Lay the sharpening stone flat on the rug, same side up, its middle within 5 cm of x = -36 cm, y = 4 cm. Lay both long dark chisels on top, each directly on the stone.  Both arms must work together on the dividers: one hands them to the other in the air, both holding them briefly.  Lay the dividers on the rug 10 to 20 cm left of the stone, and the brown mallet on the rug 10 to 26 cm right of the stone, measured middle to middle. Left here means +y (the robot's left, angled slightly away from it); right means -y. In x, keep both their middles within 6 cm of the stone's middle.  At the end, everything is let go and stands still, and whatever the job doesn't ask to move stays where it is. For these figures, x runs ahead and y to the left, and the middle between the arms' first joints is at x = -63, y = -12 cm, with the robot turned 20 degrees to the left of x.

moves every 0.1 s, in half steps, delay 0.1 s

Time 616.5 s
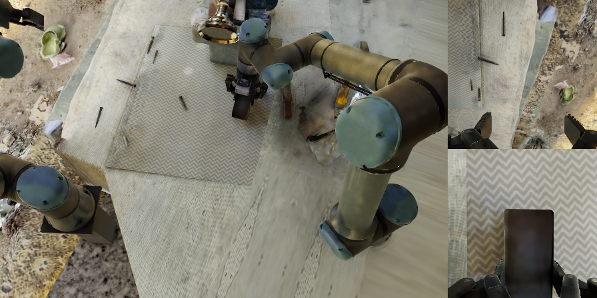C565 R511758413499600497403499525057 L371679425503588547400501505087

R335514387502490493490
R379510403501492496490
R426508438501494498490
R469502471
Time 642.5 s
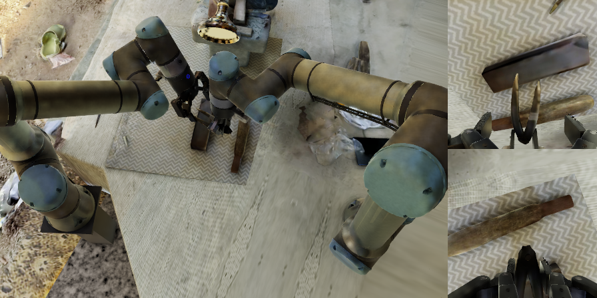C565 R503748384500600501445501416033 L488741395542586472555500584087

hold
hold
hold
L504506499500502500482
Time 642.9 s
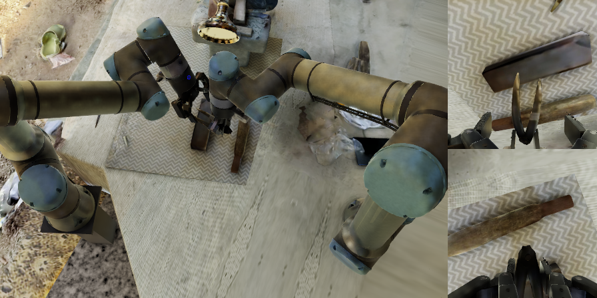C565 R503748384500600501445501416033 L488741394542586472554500584087

L505512496500502500482
L507514496500502500484
L507512494
L505512496
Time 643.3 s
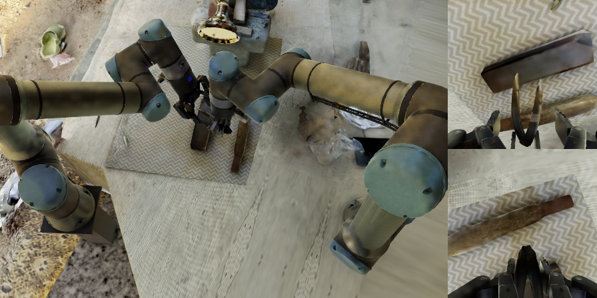C565 R503748384500600501445501416033 L489743394542586472555500583069

L505514496
L503512497500502500500
L505512496
L503510497
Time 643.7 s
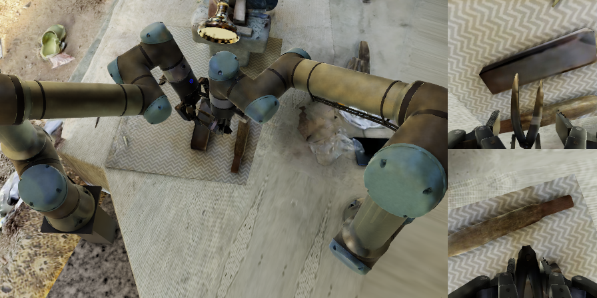C565 R503748384500600501445501416033 L489745393542586472556500583069

L505510496
L503508497
L503508497
L503508497
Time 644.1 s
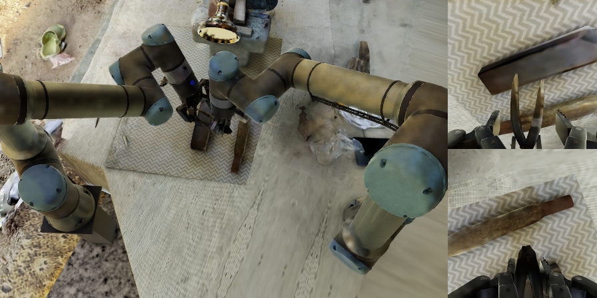C565 R503748384500600501445501416033 L490746393542586472556500583069

L503508497
L503508497
L501508498
L501508498
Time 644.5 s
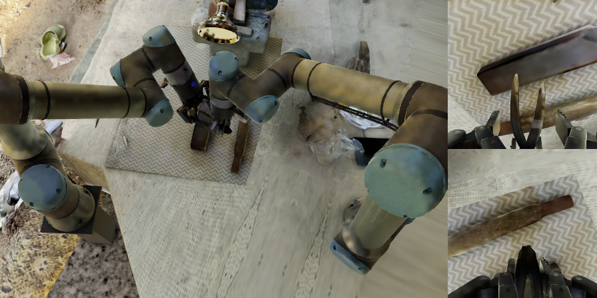C565 R503748384500600501445501416033 L491747392542586472556500583069

L502506499
L504506499
L502504499
L502504499
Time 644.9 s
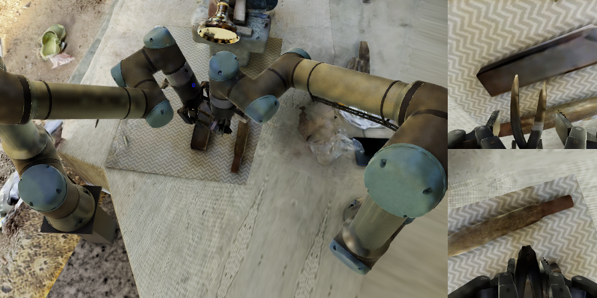C565 R503748384500600501445501416033 L491748392542586472556500583069

L502506499
L503506497
L501506498
L501504498
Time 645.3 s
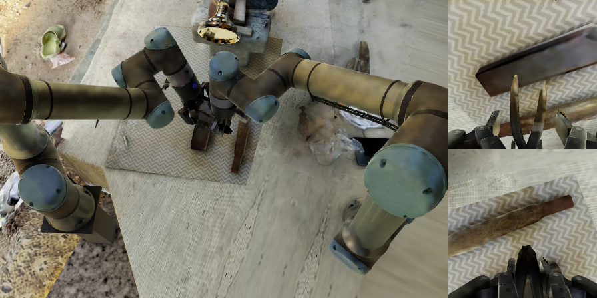C565 R503748384500600501445501416033 L491748392542586472556500583069

L500504500
L500504500501500502460
L500504500501500502460
L500502500500500500460
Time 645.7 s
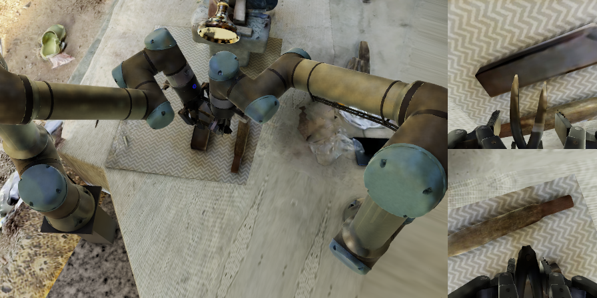C565 R503748384500600501445501416033 L491749392541587472556500583050

L502500501500500500460
L502500499500500500460
L502500499500500500460
L502500499500500500460
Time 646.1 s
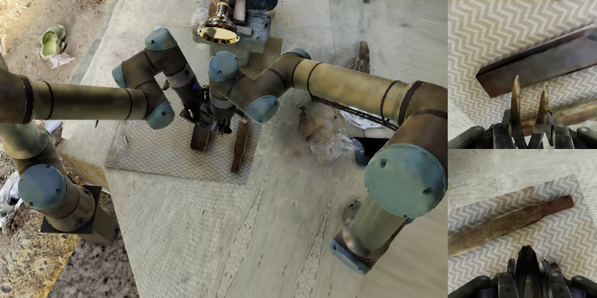C565 R503748384500600501445501416033 L491749392541587472556500583042

hold
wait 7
R501500502500500500533
R501500502500500500533
R501500502500500500533
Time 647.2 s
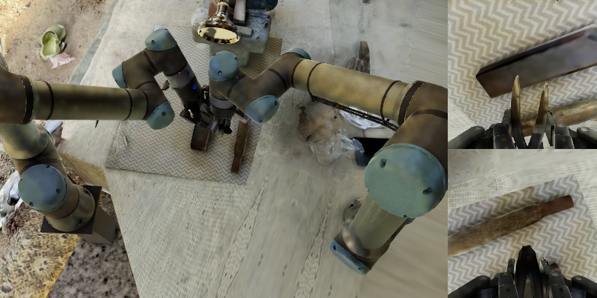C565 R503748384500600500445500416041 L491749392541587472556500583042

R501500502500500500524
R501500502500500500512
hold
hold
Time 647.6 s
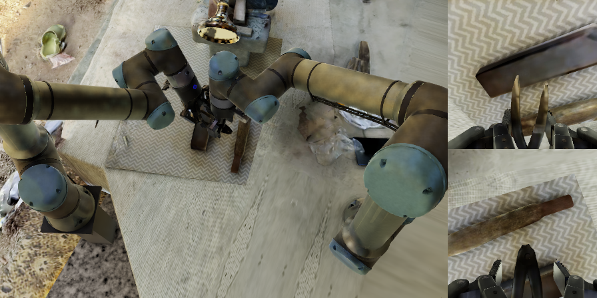C565 R503748384500600500445500416065 L491749392541587472556500583042

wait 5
R503488497
R507478496
R510468493
R509468495
R505478496
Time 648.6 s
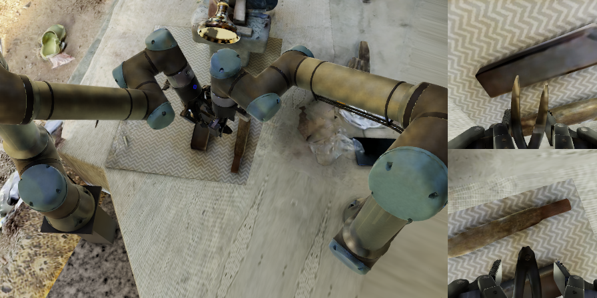C565 R505744383500600500445500416065 L491749392541587472556500583042

R502490499
hold
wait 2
R514494504500502500500
R553478518500510500500
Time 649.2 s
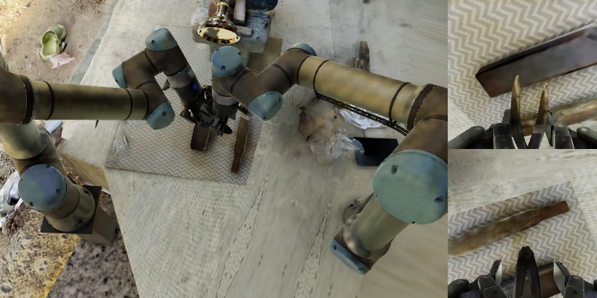C565 R505742383500600501445500416065 L491749392541587472556500583042

R607460534500522500500
R659444540500532500500
R694442532500540500500
R713446512500544500500
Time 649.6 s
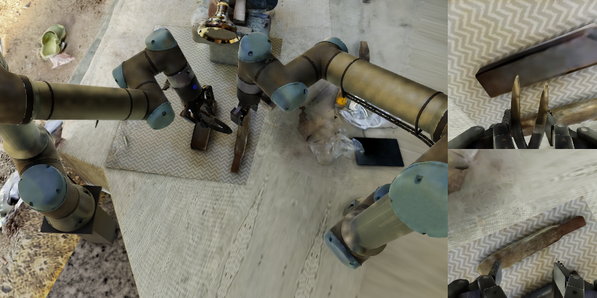C565 R530733390500600501431500427065 L491749392541587472556500583042

R711458488500546500500
R694470466500546500500
R667484453498544501500
R635498447498538501500
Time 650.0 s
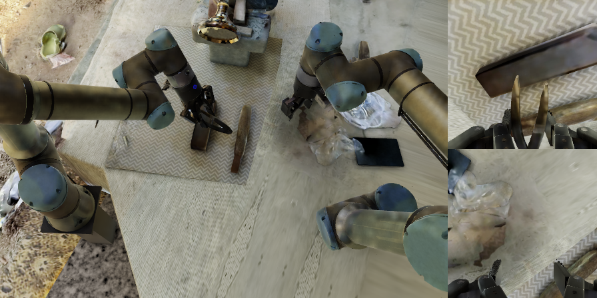C565 R567727386500600501413500450065 L491749392541587472556500583042

R595506454500528500500
R555506468500518500500
R523504485500508500500
R505502495
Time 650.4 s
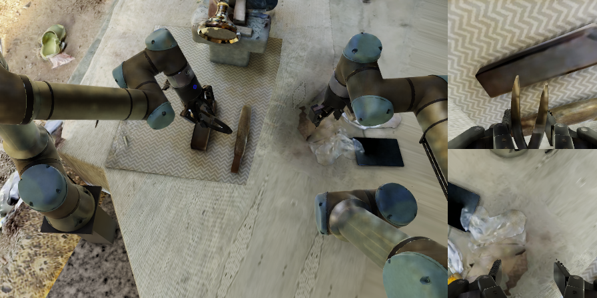C565 R580728379500600500407500463065 L491749392541587472556500583042

hold
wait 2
L474508520500494500490
L411530559501474502490
L328558597501452504490
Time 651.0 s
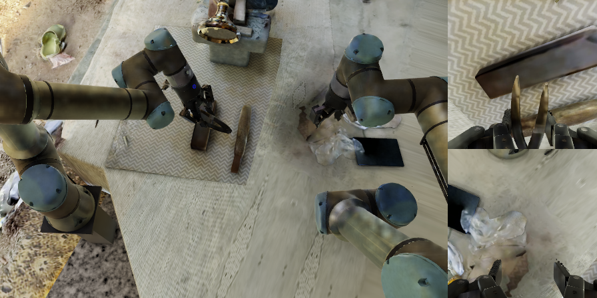C565 R579728379500600500407500463065 L486751396542587474552500585042

L276570603500438506490
L277566580500440506490
L338544544499456504490
L421520516501478502490
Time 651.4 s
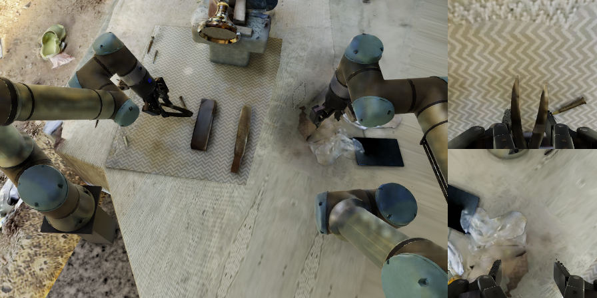C565 R579728379500600500407500463065 L449762411546588490518502598042

L478504504
hold
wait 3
L499510498
L499518498
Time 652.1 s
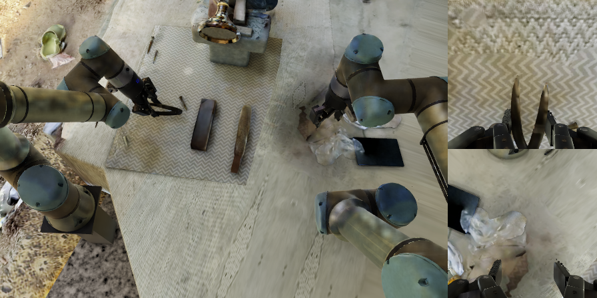C565 R579728379500600500407500463065 L446763411546588491516502599042

L500526500
L500524500
L500526500
L500524500
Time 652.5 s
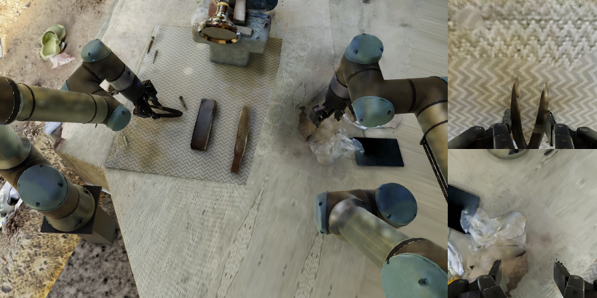C565 R579728379500600500407500463065 L446767411546588491516501599042

L500524500
L499520498
L499516498
L500510500
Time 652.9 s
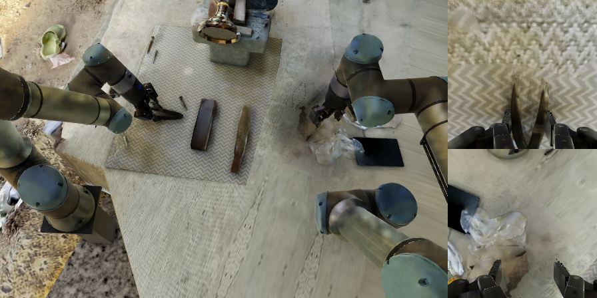C565 R579728379500600500407500463065 L446771411546588491516502599042

L500506500
L500506500
L500504500500500500517
L500502500501500502517
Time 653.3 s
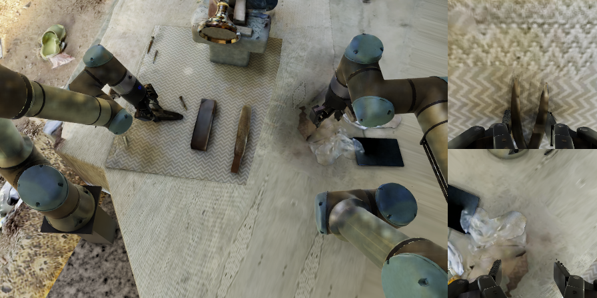C565 R579728379500600500407500463065 L446772411546588491516502599042

L499500498500500500517
L499500498500500500511
hold
hold
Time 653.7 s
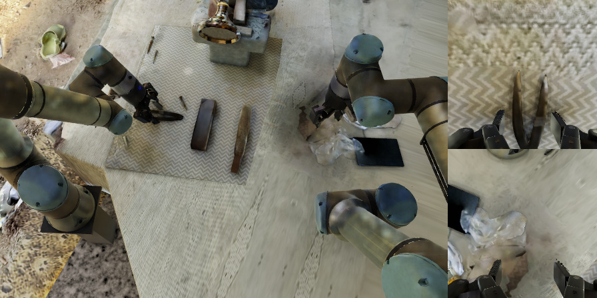C565 R579728379500600500407500463065 L446772411546588491516501599059

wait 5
L500490500
L500480500
L501470502
L501468502
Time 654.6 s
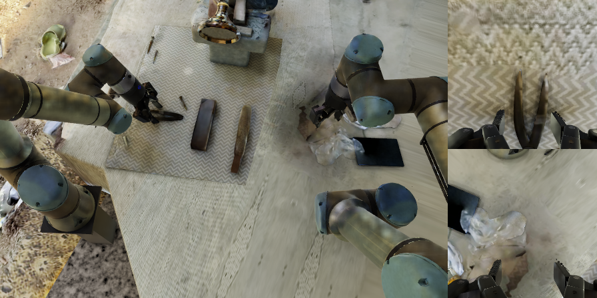C565 R579728379500600500407500463065 L446769411546589491516502599059

L502466501
L502466501
L503478503
L501490502
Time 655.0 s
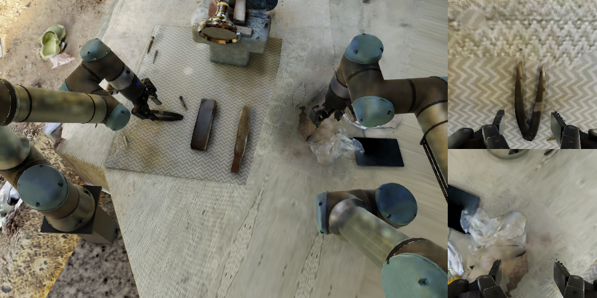C565 R579728379500600500407500463065 L446764411546589491516502599059

hold
hold
L496500509501502502500
L488502530504506505500
L471504560509510510500
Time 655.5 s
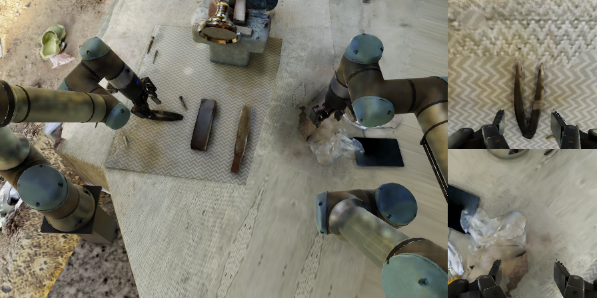C565 R579728379500600500407500463065 L445764413544589491517501599059

L453508584513514515500
L435508600514518519500
L418508608511524524500
L406506610509526524500
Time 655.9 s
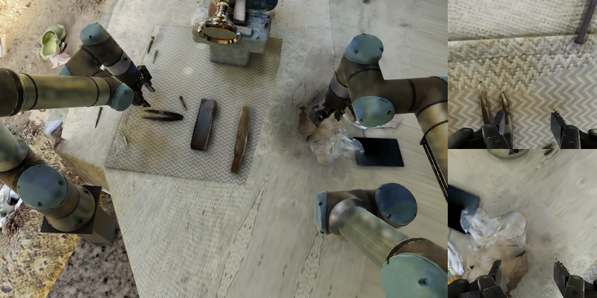C565 R579728379500600500407500463065 L435766429533594494528496596059

L398504604507526523500
L398500589504526520500
L406498572501524516500
L425498552499518513500
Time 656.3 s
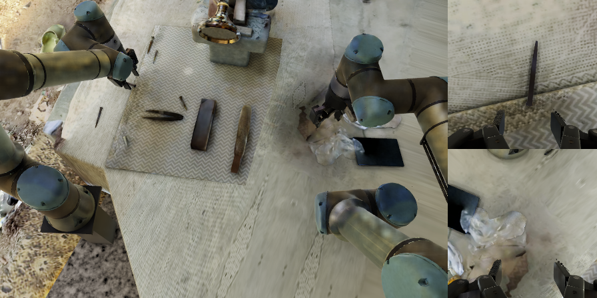C565 R579728379500600500407500463065 L416766446519598492544498590059

L452498535500512508500
L478498517499506504500
L495500505
hold
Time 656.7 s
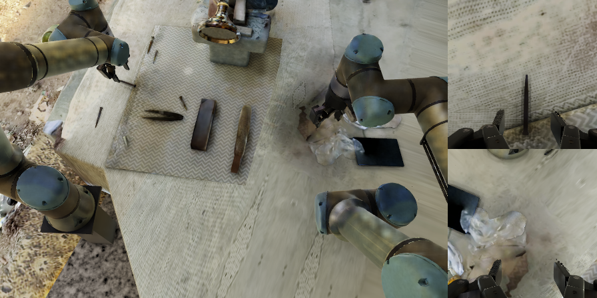C565 R579728379500600500407500463065 L410766451515598491549501587059

hold
hold
L502510499500500500471
L504522499500500500471
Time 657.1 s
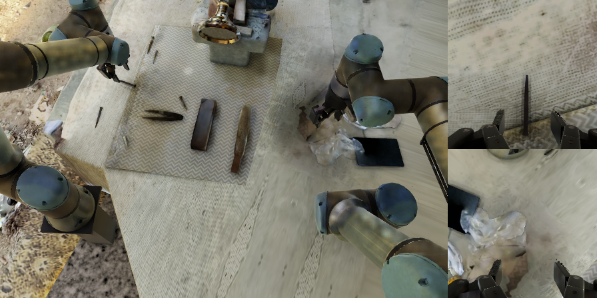C565 R579728379500600500407500463065 L410766451515598491549501587057

L505530496499500498472
L505532495499500498490
L505532495
L503532495
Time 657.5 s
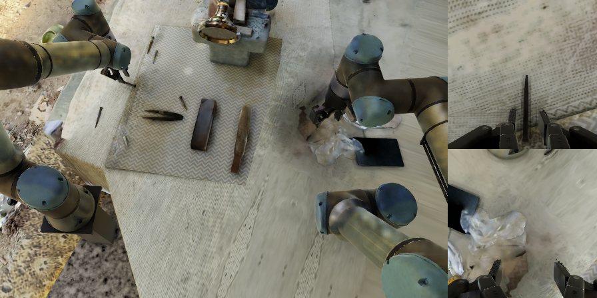C565 R579728379500600500407500463065 L411772450516598491549500587030

L503526497
L503520497
L504514499
L501512498
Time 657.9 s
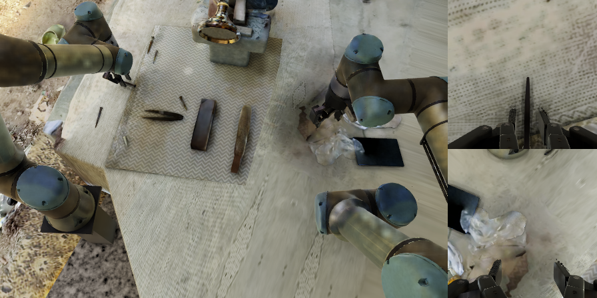C565 R579728379500600500407500463065 L412776450516598491549500587030

L501508498
L499506498
L502502499500500500470
L500502500500500500470
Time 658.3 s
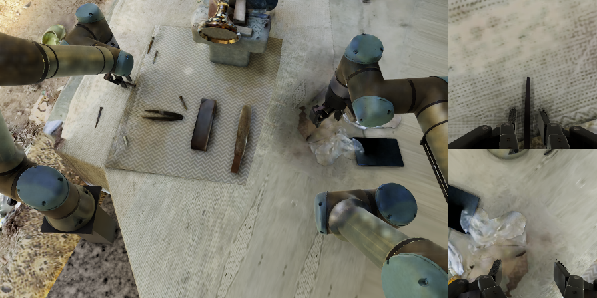C565 R579728379500600500407500463065 L412777450516598491549500587028

L500500500500500500471
L499500498500500500489
L499500498500500500492
L499500498500500500492
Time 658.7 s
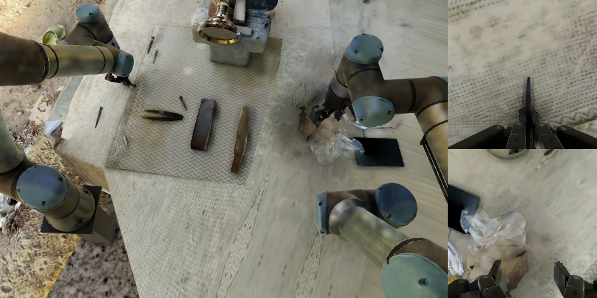C565 R579728379500600500407500463065 L412777450516598491549500587008

L499500498500500500492
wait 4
L500490500
L500478500
L501470502
L501468504
L501470504
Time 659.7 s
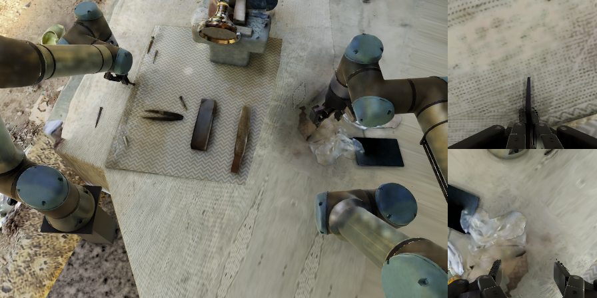C565 R579728379500600500407500463065 L412773449516598491549500587008

L501468502
L501468502
L501468502
L501480504
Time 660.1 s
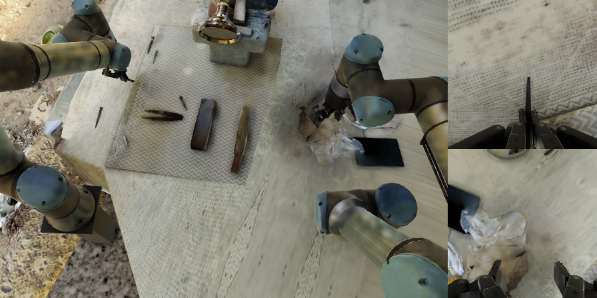C565 R579728379500600500407500463065 L412768449516598491549500587008

L501490504
L501498504
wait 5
L502498499
L506498498498498501492
L513498496499494502492
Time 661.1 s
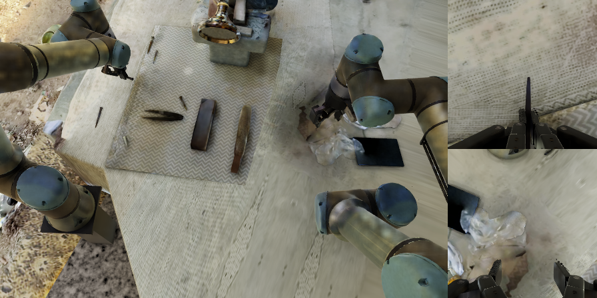C565 R579728379500600500407500463065 L412766449516598491549500587008

L521496494499490502492
L528498490497486505492
L535494486497482505492
L541494484497480505492
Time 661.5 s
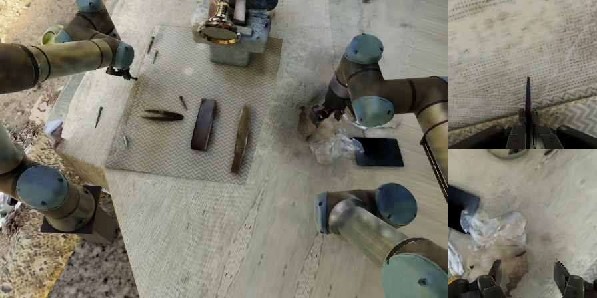C565 R579728379500600500407500463065 L417766448514599490541503591008

L547492483497478505492
L552494479497476505492
L557492475496472507492
L559490473498470507492
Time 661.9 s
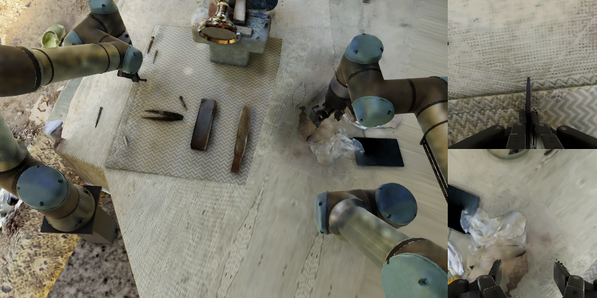C565 R579728379500600500407500463065 L426765445512599491527506596008

L562490470496468507492
L565490467498466507492
L566490462498464509492
L568488460498464509492
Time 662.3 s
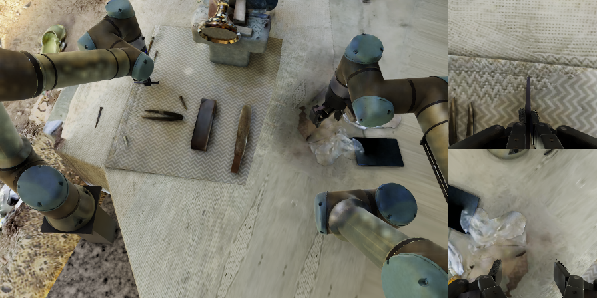C565 R579728379500600500407500463065 L438763439509599491505508599008

L567490456498464509492
L568490454498462507492
L569488451500460506492
L566490448500460506492
